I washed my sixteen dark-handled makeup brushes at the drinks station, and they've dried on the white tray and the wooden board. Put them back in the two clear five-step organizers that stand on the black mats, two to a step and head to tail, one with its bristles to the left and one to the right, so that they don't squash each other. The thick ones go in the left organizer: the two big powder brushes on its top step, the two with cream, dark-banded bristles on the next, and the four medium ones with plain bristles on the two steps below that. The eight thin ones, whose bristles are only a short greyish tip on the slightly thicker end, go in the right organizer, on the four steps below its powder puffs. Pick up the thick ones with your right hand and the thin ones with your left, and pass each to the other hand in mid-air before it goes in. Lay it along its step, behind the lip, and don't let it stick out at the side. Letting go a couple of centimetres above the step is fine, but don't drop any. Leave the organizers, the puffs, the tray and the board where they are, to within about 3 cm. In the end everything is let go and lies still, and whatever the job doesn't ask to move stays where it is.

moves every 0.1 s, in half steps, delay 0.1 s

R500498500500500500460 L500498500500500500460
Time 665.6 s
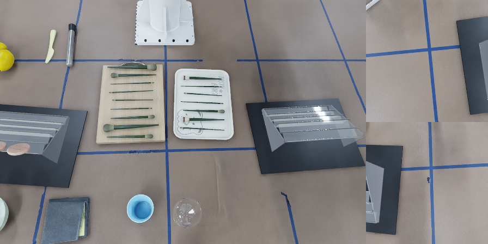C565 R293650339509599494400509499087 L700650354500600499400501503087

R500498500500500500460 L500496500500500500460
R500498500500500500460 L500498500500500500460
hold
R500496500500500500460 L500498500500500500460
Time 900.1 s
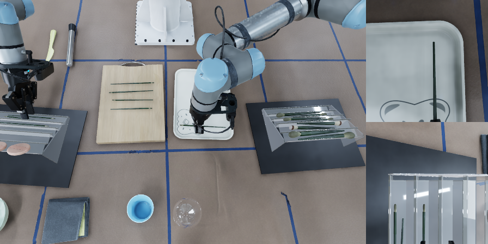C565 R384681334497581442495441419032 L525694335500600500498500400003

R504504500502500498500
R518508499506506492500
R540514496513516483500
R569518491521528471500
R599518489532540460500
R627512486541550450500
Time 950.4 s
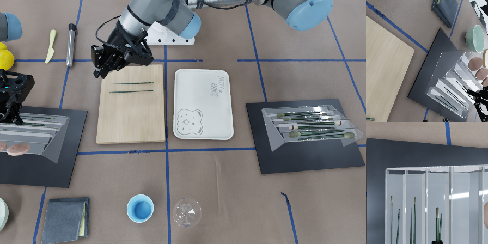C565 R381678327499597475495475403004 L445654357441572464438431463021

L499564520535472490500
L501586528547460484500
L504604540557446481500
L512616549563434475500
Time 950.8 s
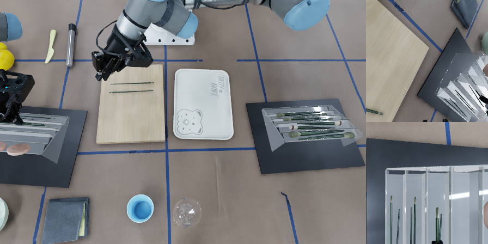C565 R381678327499597475495475403004 L445661358447578468440439448021

L519620557568424471500
L527620563568416467500
L535614570564410463500
L540604574560408461500
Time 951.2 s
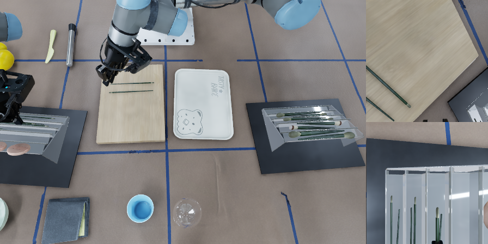C565 R381678326499597475495475403004 L447675364465591478455463419021

L544590574552410459500
L544574572544416460500
L543558566536424462500
L537544556528436467500
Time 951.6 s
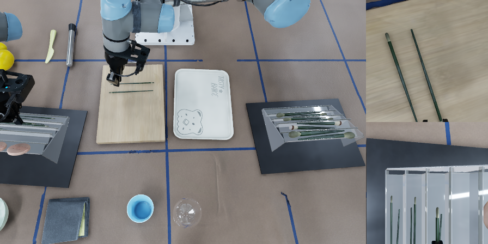C565 R381678326499597475495475403004 L452687373486599491485489402021

L528530543519452475500
L517518529513470485500
L509510518506482490500
L503506510504492496500
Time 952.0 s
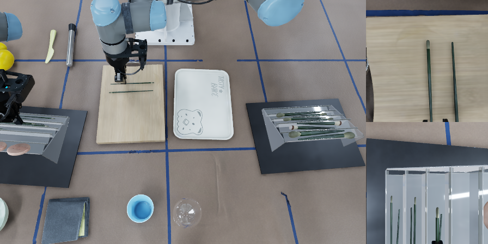C565 R381678327499597475495475403004 L456691378499600499507499400021

L502502506
L500502506
L500500504
hold
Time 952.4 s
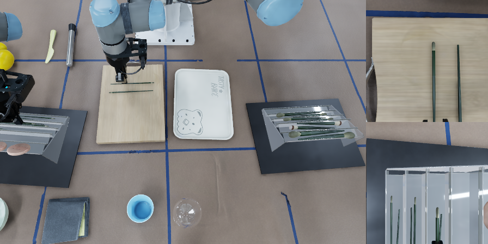C565 R381678327499597475495475403004 L457691379500600500509500400021

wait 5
R500510498 L500510498500500500493
R498520498 L502520498500500500493
R498520498 L502520498500500500493
R498528498 L502528498
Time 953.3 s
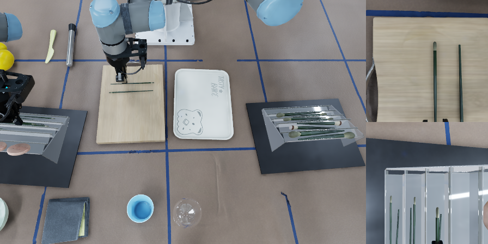C565 R381679326499597474495474403004 L457692379500600500509500400020

R498530498 L502530498
R500526498 L504528498
R500524498 L504524498
R500520500 L504518498
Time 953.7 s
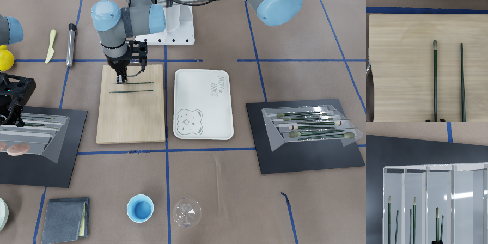C565 R381682326499597474495474403004 L457695379500600500509500400014

R500514500 L504514498
R500510500 L504510498
R500508500500500500514 L502508498
R502506502500500500505 L502506498
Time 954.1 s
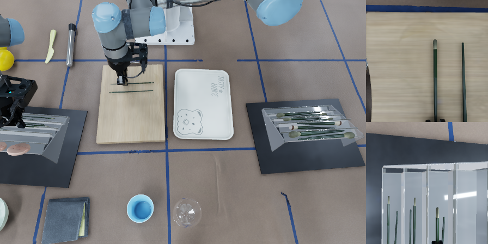C565 R381684326499597474495474403004 L457696379500600500509500400014

R502504502500500500505 L502504498500500498486
R502502502500500500505 L502504500500500498486
R500494502 L502502500500500500486
R500488502
